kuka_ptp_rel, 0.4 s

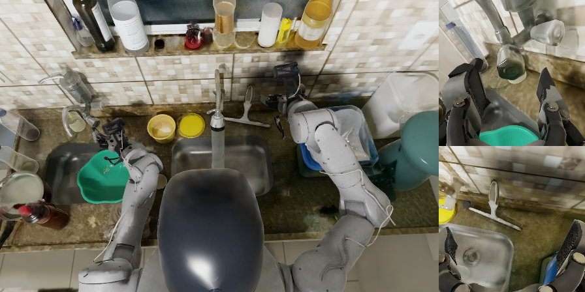R joints -17 -42 54 -109 -36 31 81, 556 -235 451, 80 15 -58, 17 -99 -1, 121. L joints 69 -81 -77 -92 123 47 -41, 550 402 278, 69 72 5, 69 -64 -35, 57. Camera 31 -20 1247, 40 -2 -92, -4 -100 0

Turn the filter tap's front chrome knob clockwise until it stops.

L: PTP_REL {A1 1.16, A2 -11.08, A3 -10.85, A4 3.16, A5 -36.85, A6 -1.22, A7 43.20}
L: GRIP(58.0)
